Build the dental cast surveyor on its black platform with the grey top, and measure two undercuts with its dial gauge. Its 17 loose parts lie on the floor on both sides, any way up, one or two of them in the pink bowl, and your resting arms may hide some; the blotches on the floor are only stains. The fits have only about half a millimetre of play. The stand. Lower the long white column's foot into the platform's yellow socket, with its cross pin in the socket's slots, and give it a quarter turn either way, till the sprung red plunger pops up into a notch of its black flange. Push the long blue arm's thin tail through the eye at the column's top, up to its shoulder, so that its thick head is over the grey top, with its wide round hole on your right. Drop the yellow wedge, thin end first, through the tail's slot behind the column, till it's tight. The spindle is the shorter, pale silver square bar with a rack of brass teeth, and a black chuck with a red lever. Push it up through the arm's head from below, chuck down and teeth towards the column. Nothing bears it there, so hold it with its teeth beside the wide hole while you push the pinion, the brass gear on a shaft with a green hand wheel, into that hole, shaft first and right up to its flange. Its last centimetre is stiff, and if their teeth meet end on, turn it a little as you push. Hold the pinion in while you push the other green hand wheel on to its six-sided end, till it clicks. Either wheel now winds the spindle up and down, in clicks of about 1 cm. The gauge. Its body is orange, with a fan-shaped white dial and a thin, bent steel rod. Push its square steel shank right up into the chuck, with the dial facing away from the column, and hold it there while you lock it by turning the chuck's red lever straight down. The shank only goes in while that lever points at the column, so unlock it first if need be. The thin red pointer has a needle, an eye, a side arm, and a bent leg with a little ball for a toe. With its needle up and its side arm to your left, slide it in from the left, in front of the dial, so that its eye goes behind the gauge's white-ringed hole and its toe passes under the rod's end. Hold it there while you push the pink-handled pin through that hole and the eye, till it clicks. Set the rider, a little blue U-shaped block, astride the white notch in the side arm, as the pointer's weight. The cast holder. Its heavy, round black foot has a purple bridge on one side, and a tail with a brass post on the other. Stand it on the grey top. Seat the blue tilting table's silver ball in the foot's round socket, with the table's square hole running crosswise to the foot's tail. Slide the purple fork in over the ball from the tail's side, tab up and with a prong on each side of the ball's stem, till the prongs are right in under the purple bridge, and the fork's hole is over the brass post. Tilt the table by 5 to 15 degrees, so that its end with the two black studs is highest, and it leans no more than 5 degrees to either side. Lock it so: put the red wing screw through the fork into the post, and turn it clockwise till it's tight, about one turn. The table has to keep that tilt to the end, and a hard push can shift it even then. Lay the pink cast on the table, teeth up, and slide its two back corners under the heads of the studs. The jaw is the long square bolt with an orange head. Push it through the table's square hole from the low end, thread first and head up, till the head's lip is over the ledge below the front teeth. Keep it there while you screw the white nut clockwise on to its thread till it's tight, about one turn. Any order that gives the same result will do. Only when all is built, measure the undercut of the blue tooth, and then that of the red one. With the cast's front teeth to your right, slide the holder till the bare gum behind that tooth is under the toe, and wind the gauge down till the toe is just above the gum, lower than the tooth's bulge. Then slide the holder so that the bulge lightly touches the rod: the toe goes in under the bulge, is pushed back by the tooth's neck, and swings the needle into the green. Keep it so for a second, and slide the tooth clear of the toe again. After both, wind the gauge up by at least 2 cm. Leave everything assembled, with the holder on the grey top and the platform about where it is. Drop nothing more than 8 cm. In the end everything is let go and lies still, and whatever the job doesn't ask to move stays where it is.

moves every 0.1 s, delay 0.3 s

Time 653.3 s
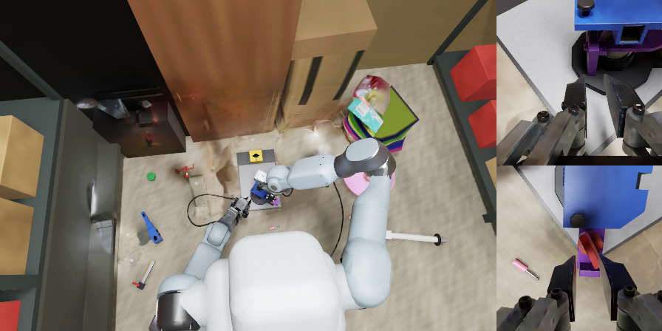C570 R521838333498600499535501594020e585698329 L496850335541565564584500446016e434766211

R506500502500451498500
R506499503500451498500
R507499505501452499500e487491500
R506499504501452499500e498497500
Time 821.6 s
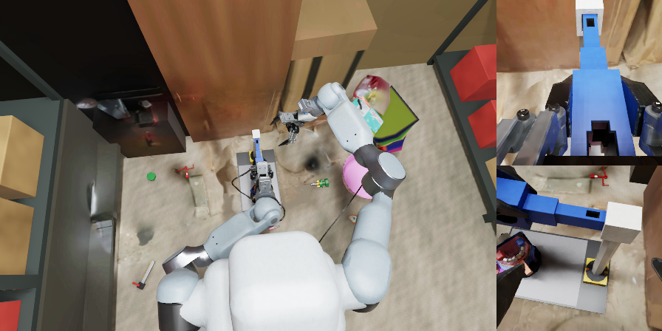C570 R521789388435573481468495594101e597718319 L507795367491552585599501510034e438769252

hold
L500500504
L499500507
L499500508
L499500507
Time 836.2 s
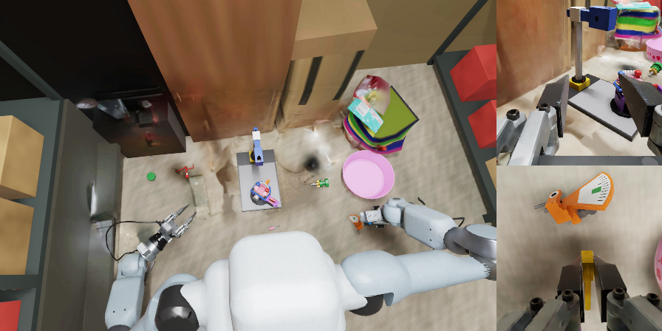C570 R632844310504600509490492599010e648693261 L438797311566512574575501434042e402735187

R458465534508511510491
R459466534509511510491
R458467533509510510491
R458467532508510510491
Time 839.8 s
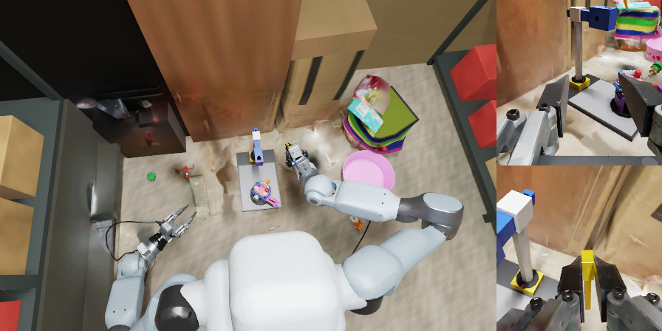C570 R534785378475554580587476543010e632714289 L438797311566512574575501434042e402735187

R480492515504505505491
R478491520505507507491
R469489522506507508491
R481492516504506505491
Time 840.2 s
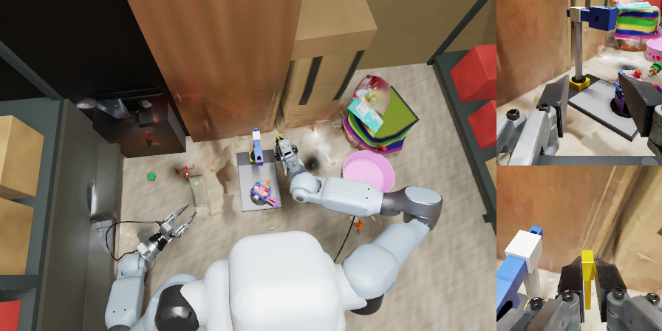C570 R524782385478547585592482534010e624722295 L438797311566512574575501434042e402735187

R481494515503505504491
R480492518504506505491
R477490518505506506491
R483493515504506505491
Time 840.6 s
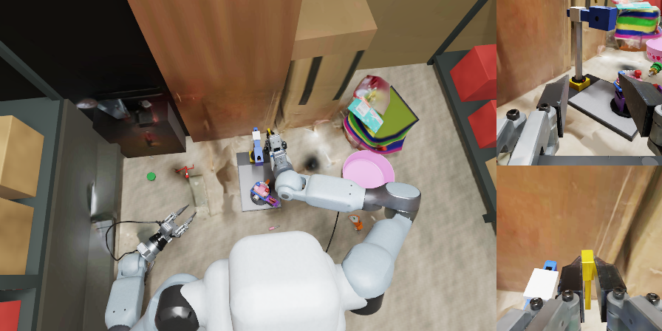C570 R514779392482540590596488525010e613729301 L438797311566512574575501434042e402735187

R489496511502504503491
R491500509502502502491e487503507
R494503508502502502491
R494504507502502501491
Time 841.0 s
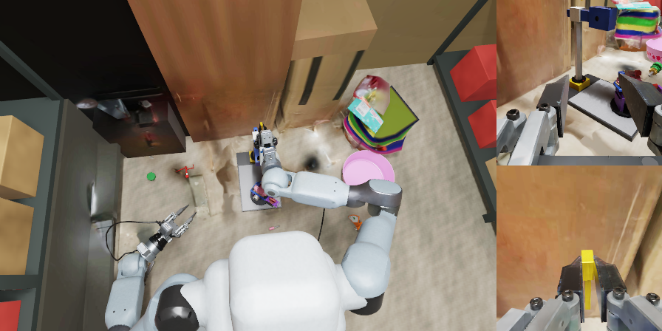C570 R506776397486534593598494517010e603734305 L438797311566512574575501434042e402735187

R495502506
R495504504501502501491
R495503505
R494504504501501501491
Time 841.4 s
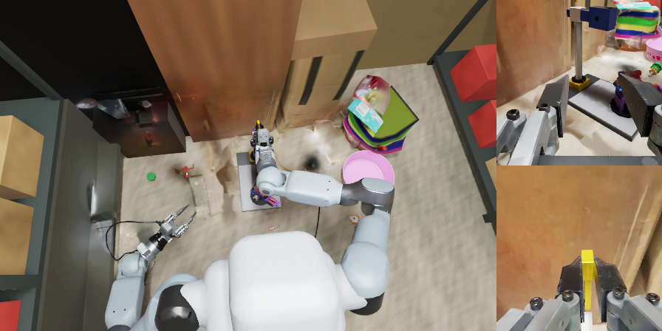C570 R504777400488532594599496514010e599736306 L438797311566512574575501434042e402735187

R496502504
R497501502
R499499502
R499498501
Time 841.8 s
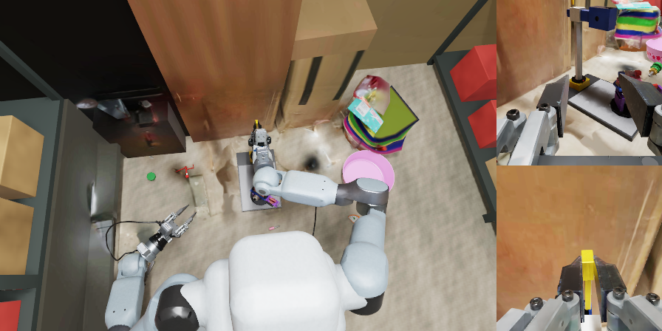C570 R502779401490531595599498511010e596738307 L438797311566512574575501434042e402735187

R499498501
R499498501
R499498501
R499498501
R499499501
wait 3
R499504502499499501491
R499509503498499502491
R502509503498499501491
R503508502
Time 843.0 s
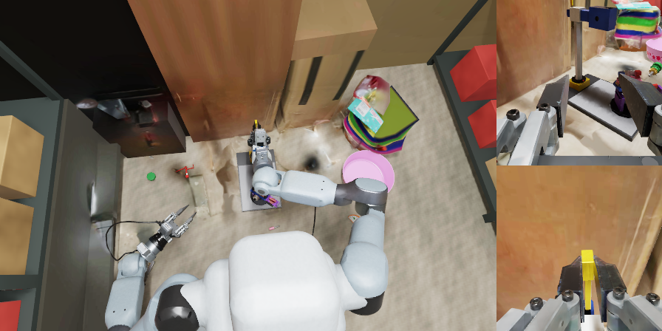C570 R501780401489531595599498512010e595738307 L438797311566512574575501434042e402735187

R503508501
R503507500
R502509499
R502512498
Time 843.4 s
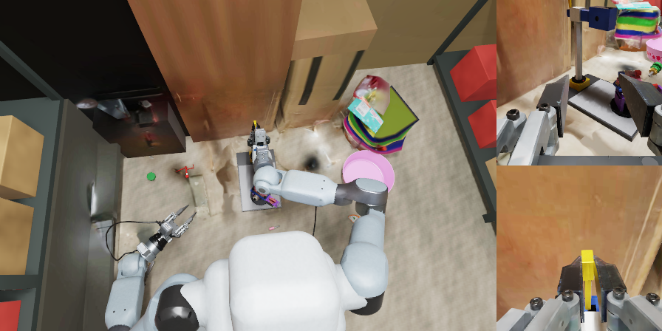C570 R501782402487532594599500514010e595738307 L438797311566512574575501434042e402735187

R502512497
R502512497
R502512496
R503512496
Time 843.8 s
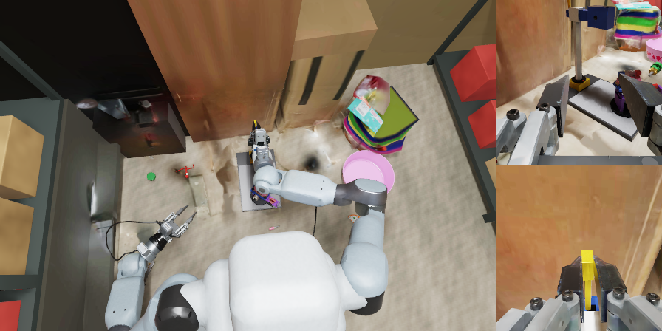C570 R501783403487530594599500514010e595739306 L438797311566512574575501434042e402735187

R503512496
R503511496
R502511495
R502512495
R503512496
R503511496
R503511495
R502512495
R502512495
R503512496
R503508497496501499491
R503504499495502498491
R502501501495502498491
R502497502496502499491
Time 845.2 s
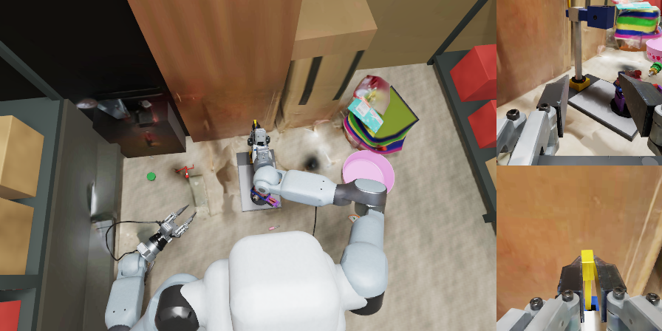C570 R501783403487530594599500513010e595739307 L438797311566512574575501434042e402735187

R502498502
hold
hold
hold
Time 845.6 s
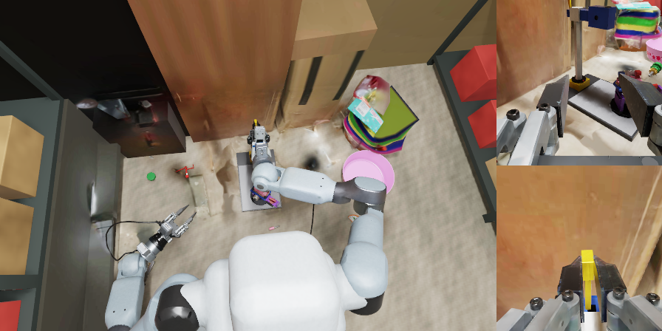C570 R501782404490536593599499511010e594738308 L438797311566512574575501434042e402735187

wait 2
R501501498502499500491
R501503495503498501491
R501506495
R501508496
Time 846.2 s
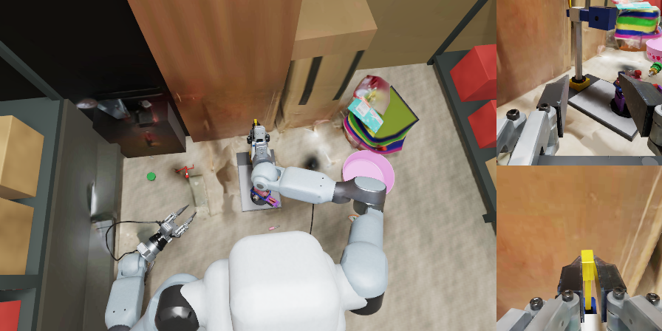C570 R501782404490536593599500511010e594738308 L438797311566512574575501434042e402735187

R500508498
R501512497
R500514497
R500513496
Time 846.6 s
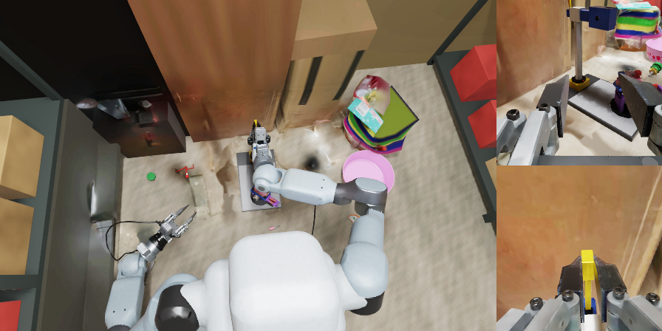C570 R501782403488533594599500512010e595738307 L438797311566512574575501434042e402735187

R501513494
R501512494
R501512494
R501512494
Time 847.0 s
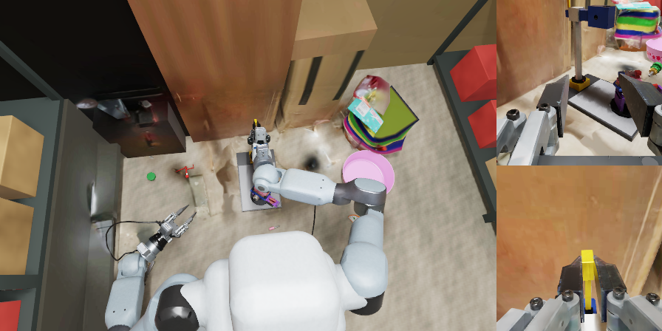C570 R501783404488532594599501512010e594739307 L438797311566512574575501434042e402735187

R501512494
R500512494
R500512494
R501512494
R501512494
R501512494
R501512494
R501512494
R500509495497499498491
R500505497497499498491
R501502499496499499491
R501498500497499499491
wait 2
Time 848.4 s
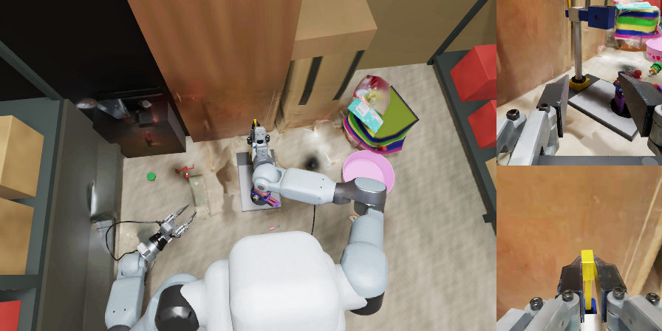C570 R501783404488534593599500513010e594738307 L438797311566512574575501434042e402735187

hold
hold
hold
hold
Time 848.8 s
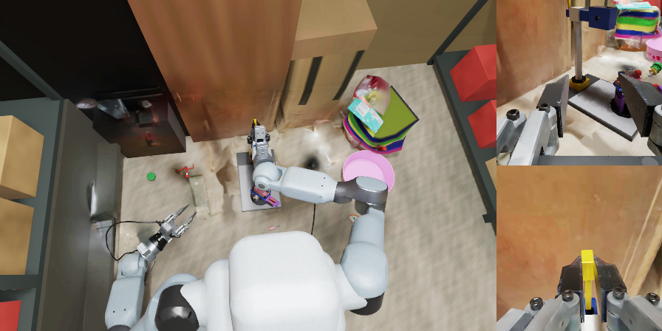C570 R501782404488536593599499514010e595737308 L438797311566512574575501434042e402735187

hold
R500502498501499500491
R499504497502498501491
R500508497
R501511497
R501508498
R501511497
R501514497
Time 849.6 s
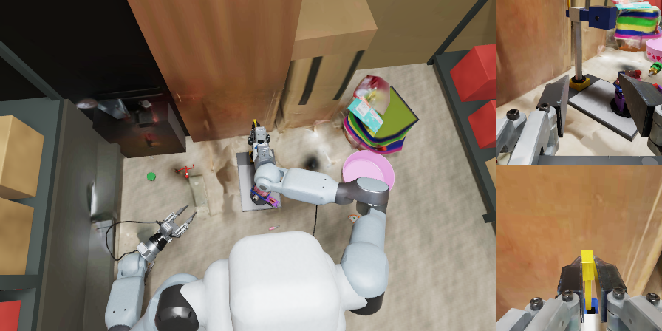C570 R500783404485533593599500515010e596738307 L438797311566512574575501434042e402735187

R501514496
R501513495
R501513495
R501513495
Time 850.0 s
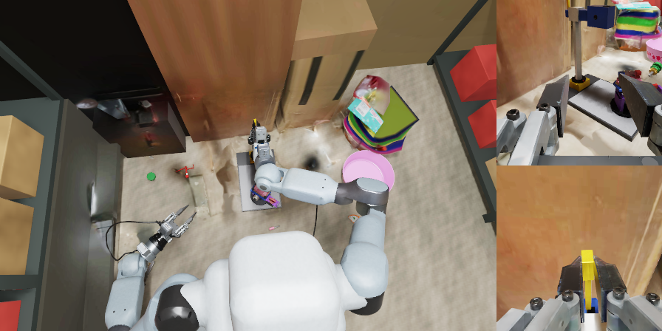C570 R500783404485532594599501515010e596738307 L438797311566512574575501434042e402735187

R501513495
R501513495
R501513495
R501513495
R501513495
R501513495
R501513495
R501513495
R501513495
R501513495
R501509496497501498491
R501506497496502498491
R501502499496502499491
R502499501496502499491
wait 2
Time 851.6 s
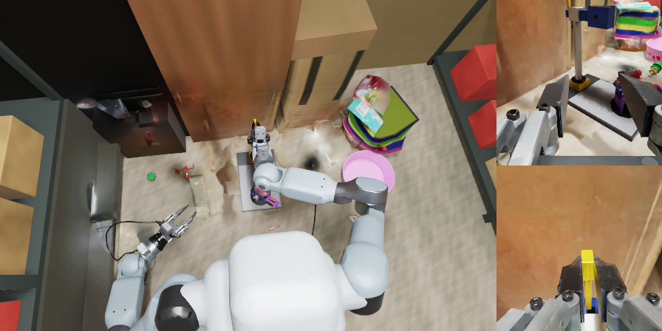C570 R500783404487534593599500514010e595738307 L438797311566512574575501434042e402735187

R498500499
R498500499
hold
hold
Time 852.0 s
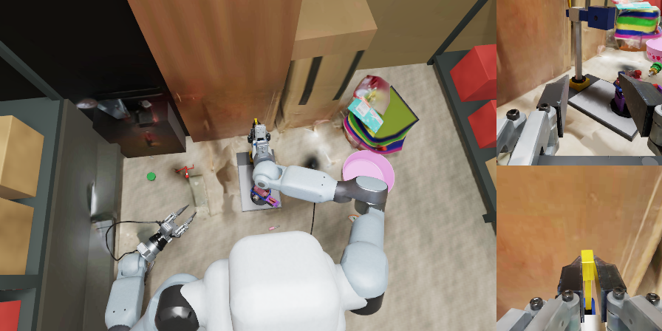C570 R501783405489537592599499512010e594737308 L438797311566512574575501434042e402735187

hold
R500502497502502500491
R501503495504504500491
R500508495
R500511498
R501506500
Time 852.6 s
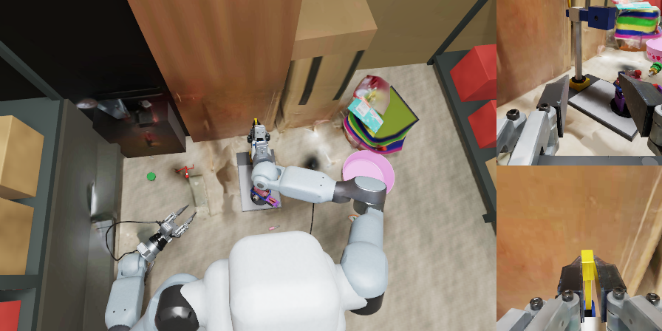C570 R501782404491534594600499509010e593738308 L438797311566512574575501434042e402735187

R500506499
R500507500
R500507500
R500504500
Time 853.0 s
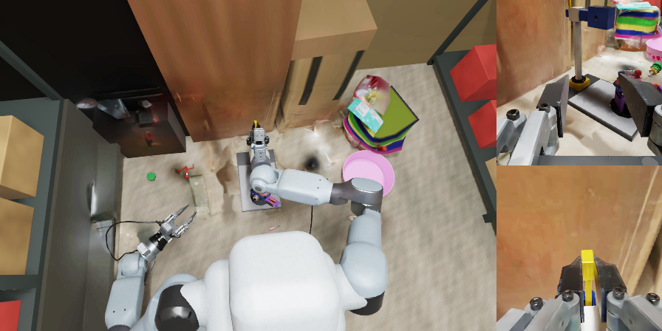C570 R501784403492534594600499509010e592740307 L438797311566512574575501434042e402735187

R500501499
hold
hold
hold
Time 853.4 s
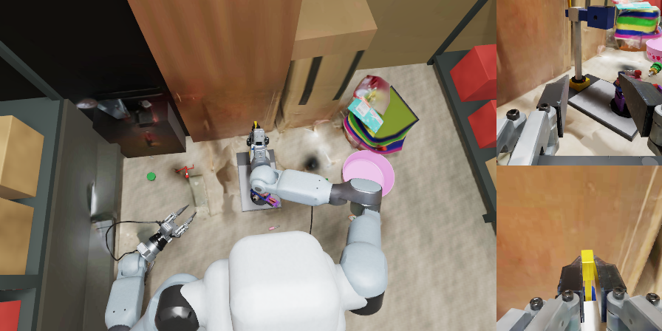C570 R501786403492534594600499509010e591740307 L438797311566512574575501434042e402735187

hold
R500507500499500500491
R500512500
R500511500
R500510500
R500508501499500501491
R500509500
R500505500
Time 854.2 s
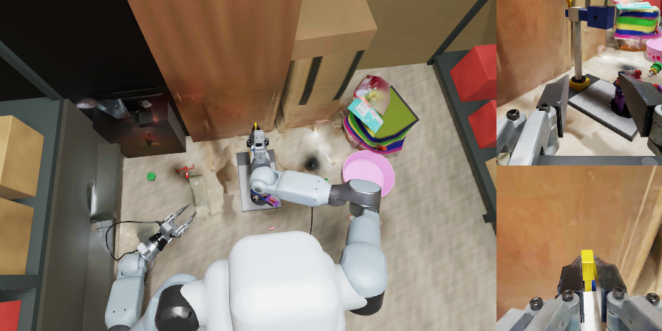C570 R501789403492535593600499509010e591741306 L438797311566512574575501434042e402735187

R500506500
R500507500
R500509500
R500510499
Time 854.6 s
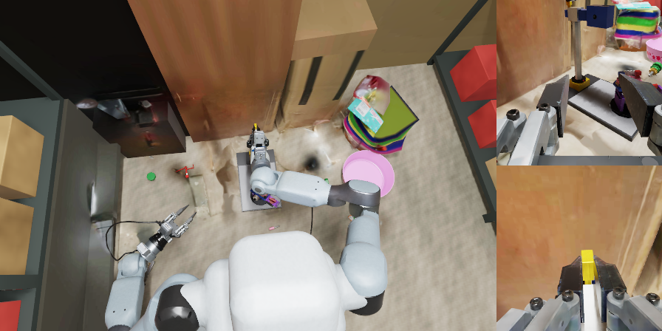C570 R501791403492535593600500509010e591742306 L438797311566512574575501434042e402735187

R500510499
R500509499
R501509498
R501509498
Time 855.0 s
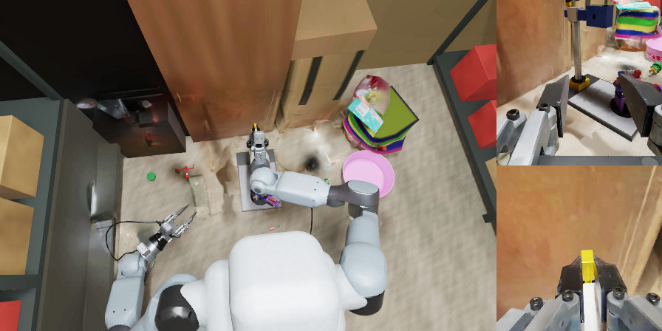C570 R501792404492534594600501508010e590742306 L438797311566512574575501434042e402735187

R501509498
R501509498
R501509498
R501509498
R501509498
R501509498
R501509498
R501509498
R501509498
R501510500501499499491
R500511503504499499491
R501512505505499499491
R502512505505499499491
R503512502
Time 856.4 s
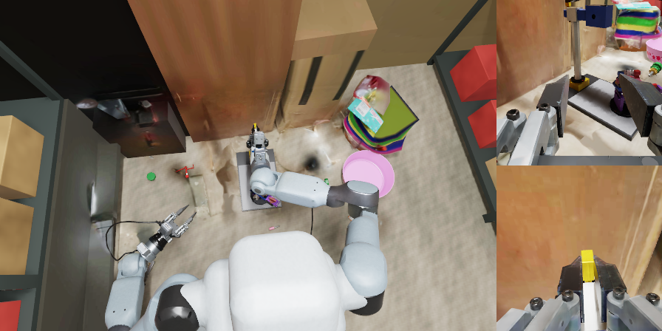C570 R500792404491531595600501509010e590743306 L438797311566512574575501434042e402735187

R504511500
R504511499
R504511499
R504511499
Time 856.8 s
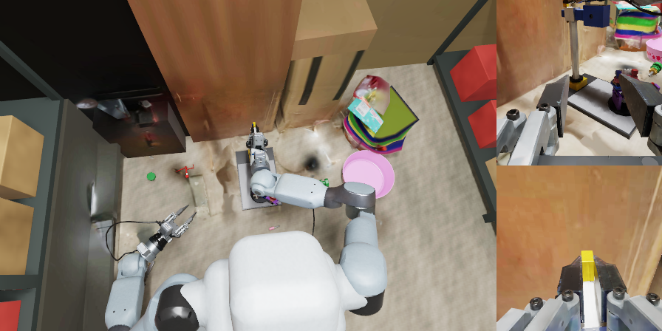C570 R500792406490524596599501511010e588744305 L438797311566512574575501434042e402735187

R504511499
R504511499
R504511499
R504511499
R504511499
R504511499
R504511499
R504511499
R503508499499500499514
R502506500499500499510
R501503500500500500507
R498496501
R499493493
R500491486
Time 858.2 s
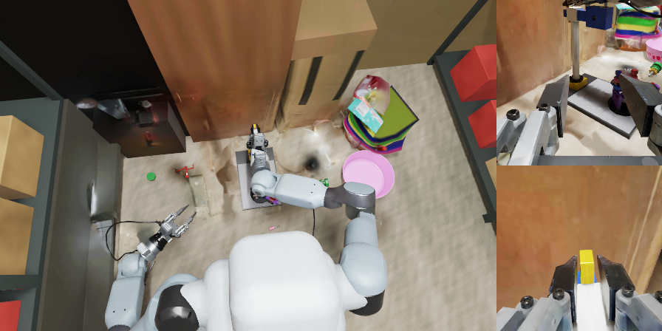C570 R500794406490525596599500511019e588744305 L438797311566512574575501434042e402735187

R506484474499498499500
R512480465498496498500
R521476471496491495500
R528476479493487492500
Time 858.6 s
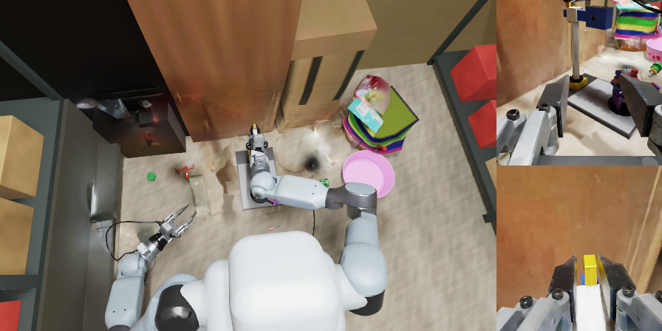C570 R500790402489525596599500511019e591743304 L438797311566512574575501434042e402735187

R534475488494487492500
R529476489495487494500
R520485491496490495500
R524489492496490494500
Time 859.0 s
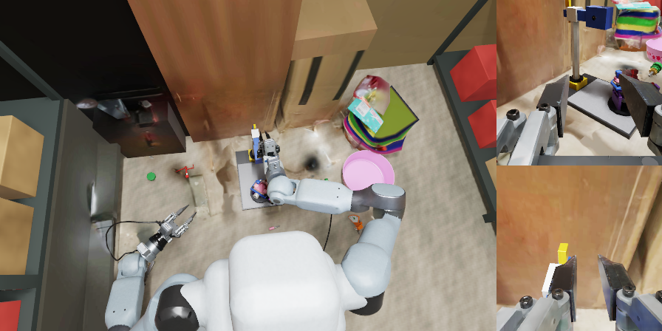C570 R510783391480534592597493524019e609733301 L438797311566512574575501434042e402735187

R527493488494487493500
R526494495497493495500
R523500495497493495500
R525509488494488493500
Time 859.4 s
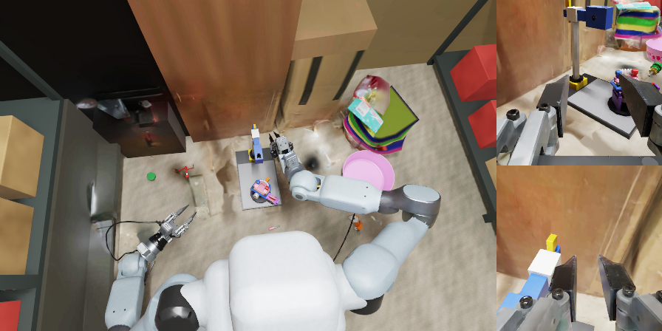C570 R520778387467543584590487542019e625719295 L438797311566512574575501434042e402735187

R528506495496493494500
R524508496497493495500
R524516491495489494500
R531518496495493493500
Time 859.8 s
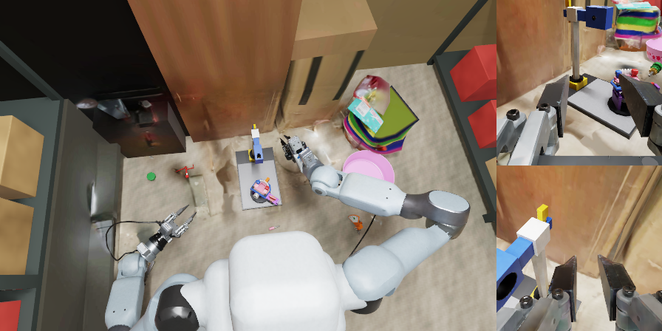C570 R530780383460551576582483554019e635708287 L438797311566512574575501434042e402735187

R528518496496493493500
R526520493495490494500
R530522495495492494500
R530522496496493493500
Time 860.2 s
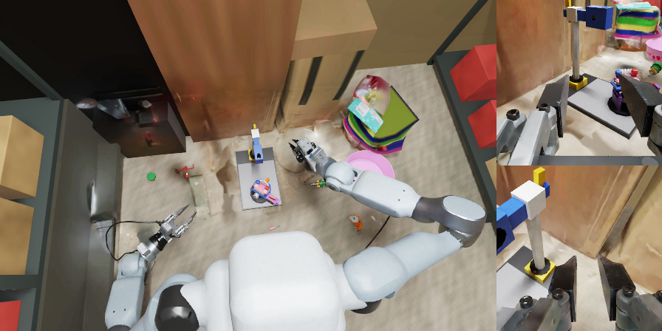C570 R538785379455559567573481566019e640703282 L438797311566512574575501434042e402735187

R528524494496491493500
R529525494495492494500
R529526496495493494500
R528527495496492494500
